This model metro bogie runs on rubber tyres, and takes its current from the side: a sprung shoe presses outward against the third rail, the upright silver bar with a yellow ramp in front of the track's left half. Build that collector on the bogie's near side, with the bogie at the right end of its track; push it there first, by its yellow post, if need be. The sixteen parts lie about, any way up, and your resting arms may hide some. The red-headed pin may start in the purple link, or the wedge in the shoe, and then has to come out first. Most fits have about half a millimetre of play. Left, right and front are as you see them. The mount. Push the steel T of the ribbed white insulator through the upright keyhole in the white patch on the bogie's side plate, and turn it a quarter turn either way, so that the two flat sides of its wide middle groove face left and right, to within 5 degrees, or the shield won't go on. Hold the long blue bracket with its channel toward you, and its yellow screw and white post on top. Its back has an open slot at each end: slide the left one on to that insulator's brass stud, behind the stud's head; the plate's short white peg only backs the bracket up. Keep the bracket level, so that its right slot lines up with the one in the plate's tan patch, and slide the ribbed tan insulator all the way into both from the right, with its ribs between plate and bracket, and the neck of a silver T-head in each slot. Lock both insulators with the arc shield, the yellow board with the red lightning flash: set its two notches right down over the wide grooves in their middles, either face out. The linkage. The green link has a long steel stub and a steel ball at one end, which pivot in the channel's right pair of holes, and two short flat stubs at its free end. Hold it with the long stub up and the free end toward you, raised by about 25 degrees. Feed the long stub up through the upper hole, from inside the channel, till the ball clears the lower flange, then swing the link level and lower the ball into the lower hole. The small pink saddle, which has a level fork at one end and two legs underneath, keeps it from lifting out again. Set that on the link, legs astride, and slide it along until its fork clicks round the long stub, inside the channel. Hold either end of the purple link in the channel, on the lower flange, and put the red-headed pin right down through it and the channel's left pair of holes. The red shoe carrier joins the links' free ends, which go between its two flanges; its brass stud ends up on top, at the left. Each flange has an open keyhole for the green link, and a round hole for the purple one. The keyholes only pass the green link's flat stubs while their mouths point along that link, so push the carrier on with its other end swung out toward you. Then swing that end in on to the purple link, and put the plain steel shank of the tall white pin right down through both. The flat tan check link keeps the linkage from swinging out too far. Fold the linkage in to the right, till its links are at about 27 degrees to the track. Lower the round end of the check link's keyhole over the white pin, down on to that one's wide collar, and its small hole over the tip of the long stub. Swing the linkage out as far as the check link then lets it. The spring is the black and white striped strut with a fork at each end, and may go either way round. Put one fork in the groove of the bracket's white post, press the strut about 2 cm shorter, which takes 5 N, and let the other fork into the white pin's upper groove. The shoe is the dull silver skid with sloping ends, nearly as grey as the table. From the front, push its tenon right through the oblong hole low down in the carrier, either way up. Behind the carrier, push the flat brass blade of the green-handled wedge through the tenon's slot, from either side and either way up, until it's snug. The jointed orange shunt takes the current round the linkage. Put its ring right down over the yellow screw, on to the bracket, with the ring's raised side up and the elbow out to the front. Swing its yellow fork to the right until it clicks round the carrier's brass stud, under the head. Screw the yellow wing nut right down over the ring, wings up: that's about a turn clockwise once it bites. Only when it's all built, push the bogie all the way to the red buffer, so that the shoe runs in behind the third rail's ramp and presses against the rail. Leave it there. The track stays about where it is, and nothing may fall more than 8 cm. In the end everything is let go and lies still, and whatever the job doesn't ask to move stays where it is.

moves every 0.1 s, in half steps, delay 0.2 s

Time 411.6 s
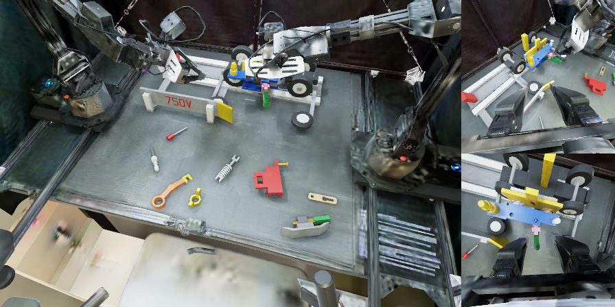C552 R525638417501586551600497504047 L476625414573555541552496414048

R487490490 L496534502506500511500
R494476472503490506500 L494550527509492520486
R503460456506484506500 L490564551511486527486
R527444434511472505500 L481552592509472531492
R549438422513464504500 L475532619505464532500
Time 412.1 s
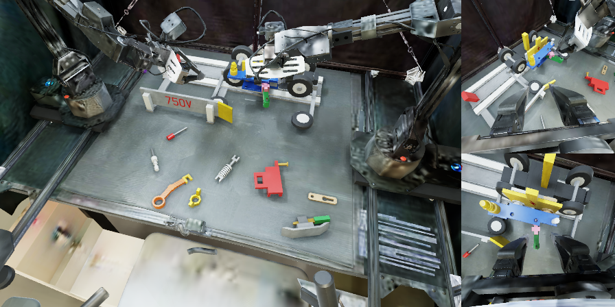C552 R525636415498585552600499506047 L475628417569557544553500416036

R572440422517458505500 L459530630501460537500
R584448426517456505500 L448532630497460538500
R593466437520454505500 L429538621488462541500
R602480445521452507500 L418538610480462542500
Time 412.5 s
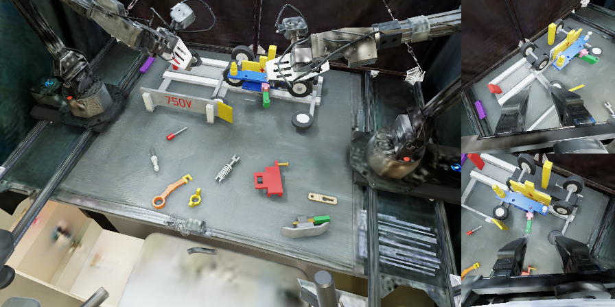C552 R537625403483580558596500528047 L469630439547567557569513428035

R584496461519460507500 L409542601474462542500
R560502474516468504500 L406546596470464540500
R532504489508482500500 L397564585464464538500
R514500497503494500500 L389578573457464536500
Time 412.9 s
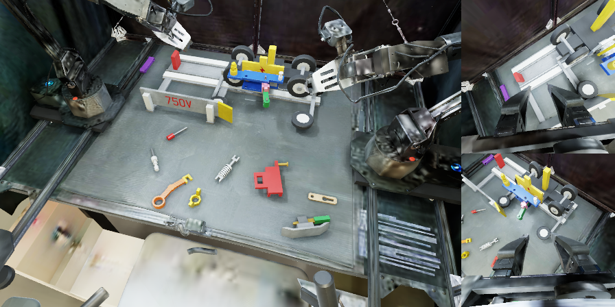C552 R553622396465571561587501549047 L453633459518581555578522441035

L387586561451464528500
L385590551447464521500
R496502496 L386596541444462513500
R496502496 L385600534442462508500
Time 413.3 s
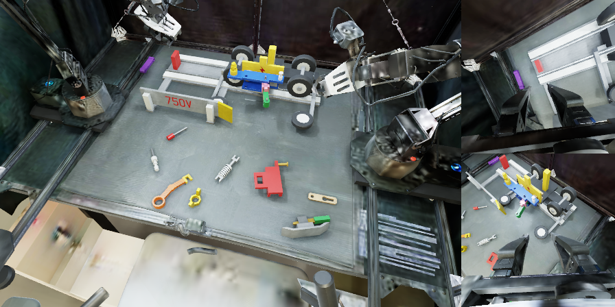C552 R555622396463570561586501551047 L432643473496595532586519453035

R494502497 L393600522446462496500
R496502496 L403598515452460484500
R496502496 L438592502464470488500
R496504496 L469588489477482495500
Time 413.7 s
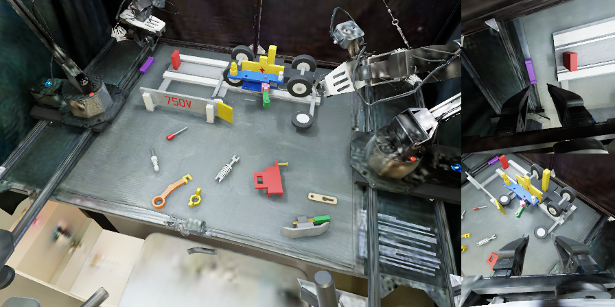C552 R555622396463570561586501551047 L416654480496600507594506466035

R496504496 L497556483489496497500
R494502497 L504524487496498499500
R496502496 L501516487
R496504496 L498518487493498502500
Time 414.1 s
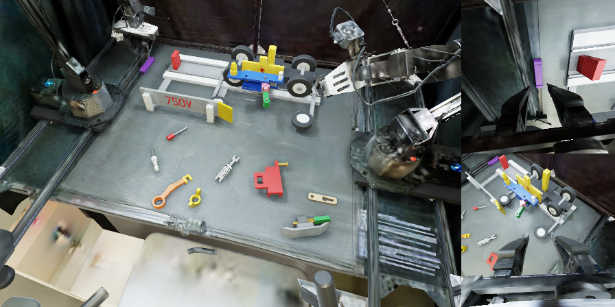C552 R555622396463570561586501551047 L413661481501600504596500472035

R496502496 L498524484490498502500
R496502496 L498524484490498502500
R496502496 L498524484492498503500
R496502496 L495524485492498503500
R496502496 L497524483492498503500
R496504496 L497526483489498503500
R496502496 L497526483489498503500
R497502497 L498524484490498504500
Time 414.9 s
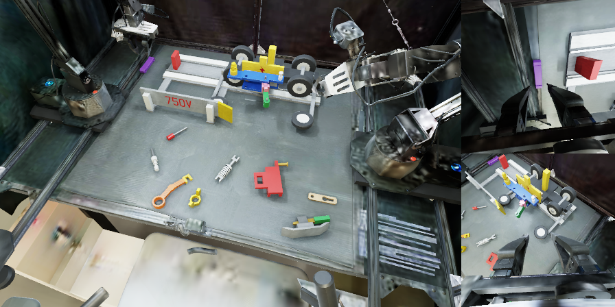C552 R555623396463570561586500551047 L413660481502600505596500472035

R497500497 L498524484490498504500
R496498496 L498524484489498503500
R497498497 L498526484489498503500
R496500496 L498524484492498503500
L497526486492498503500
R496500496 L497532480487498505500
R497498497 L494536475485498505500
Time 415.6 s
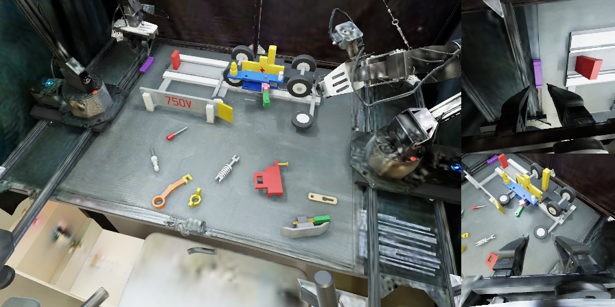C552 R555623396464571561586500551047 L413660481501600505596500472035

R497500497 L494538475485498505500
R497500497 L492538473485498505500
R496498496 L492540473483498506500
R497498497 L492542473483498506500
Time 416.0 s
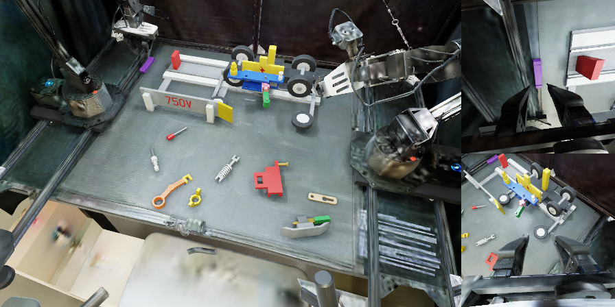C552 R555623396464571561586500551047 L413661480501600503596500472035

L497536477485498505500
L497532480487498505500
R497498497 L498530482489498503500
L497528483489498503500
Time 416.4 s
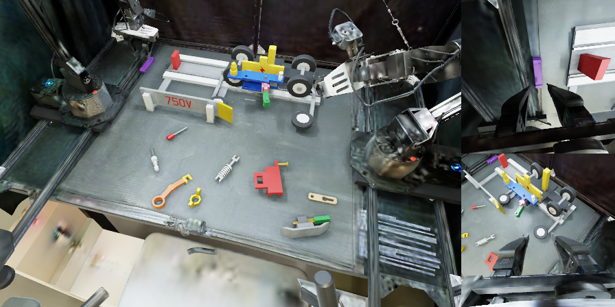C552 R555623396464571561586500551047 L412662480500600501596500472035

L498528482489498503500
R497498497 L495528482487498505500
R497498497 L497528483489498503500
L495528482489498503500
R496496499 L495528482489498503500
R496496499 L497526483490498504500
R497496500 L494526483490498504500
L497526483489498503500
L497526483489498503500
L497526483489498503500
L497526483490498504500
L494528483487498505500
L497526483489498503500
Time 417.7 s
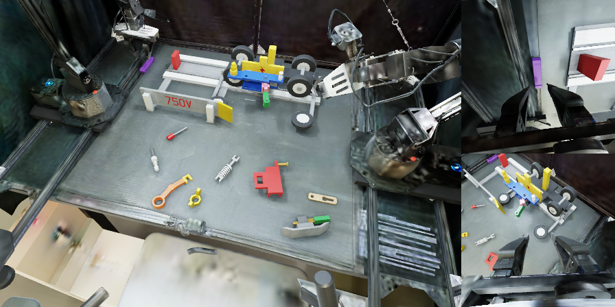C552 R555623396464571561586499552047 L413663479501600501596500472035

L492546479487498505500
L488560478485498505500
L487558476485496505500
L488556478487496505500
L491556478487496505500
L492554479487496505500
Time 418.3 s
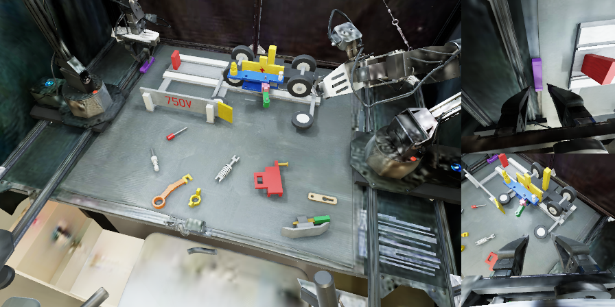C552 R555623396464571561586499552047 L413668479500600499596500472035

L490544479487496505500
L490542476487496505500
L491542478489496503500
L490544476487496505500
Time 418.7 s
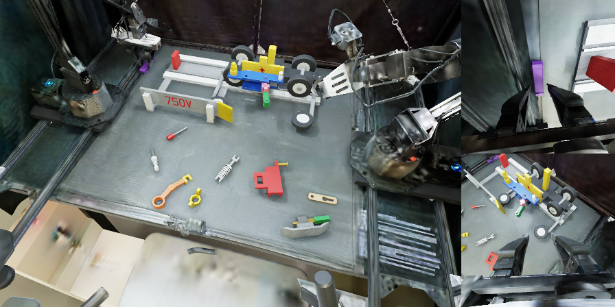C552 R555623396464571561586500552047 L413671479500600499596500472035

L492536479489498503500
L497526486490498502500
L497524483490498502500
L494524483490498504500
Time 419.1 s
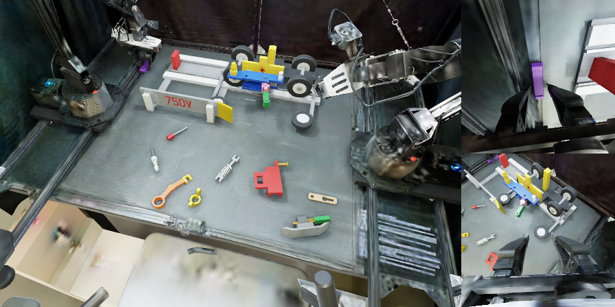C552 R555623396464571561586500552047 L413673479501600499596499472035

L493524485490498504500
L492524482490496504500
L494522483492496503500
L492524482489498503500
L494524483489496503500
L494524483490496504500
L494524483490496504500
L494524483490498504500
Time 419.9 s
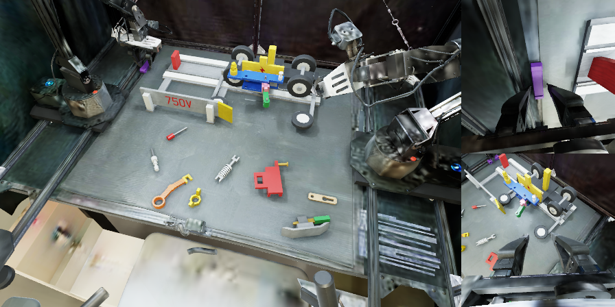C552 R555623396463571561586500552047 L413673479501600499596499472035

L494524483490498504500
L494524483490496502500
L492524482489496503500
L494524483492496503500
L494524483492498503500
L492520482492496503500
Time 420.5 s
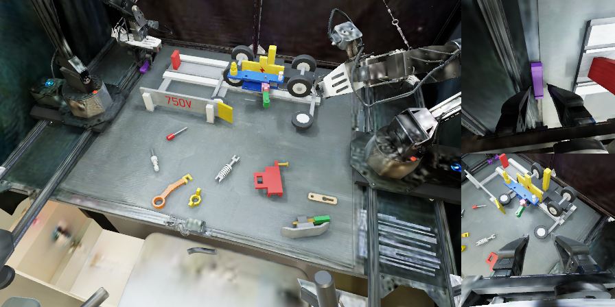C552 R555623396463571561586500552047 L413673479501600499596499472035

L487518479492494503500
L490518479492494503500
L490518479492496503500
L491524480489496503500
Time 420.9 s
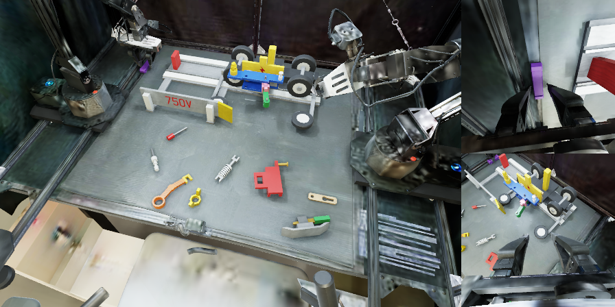C552 R555623396463571561586500552047 L413673479501600500596499472035

L492528482487498505500
L494528480487498505500
L492528479487498505500
L494524483489498503500
L494524483490496504500
